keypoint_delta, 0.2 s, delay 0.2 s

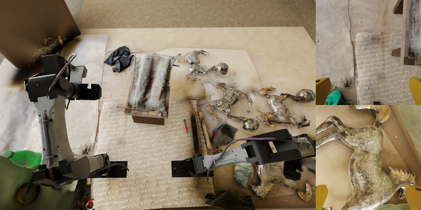R 659 855 99, 34 89 -31, -46 -13 -88, 93. L -311 573 364, 1 88 48, 100 0 -1, 94. Camera 1026, -1 88 47, 100 1 0

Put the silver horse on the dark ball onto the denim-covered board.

R498515501493506506489503498 L500500500504499500495500500
